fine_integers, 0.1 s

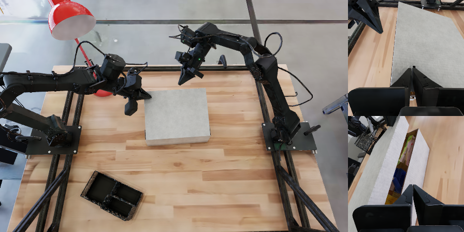R 222 -39 111, -62 54 -57, 77 29 -56, 0. L 139 95 143, 1 -80 -60, -100 -3 2, 0. Camera -253 8 834, 40 -2 -92, -2 -100 1
22184,-3948,11111,-14603,-16140,174,0,13853,9498,14322,16941,-16315,8333,0

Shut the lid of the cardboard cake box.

22195,-3937,11124,-14601,-16142,168,0,14017,9580,13731,16872,-16499,8567,0
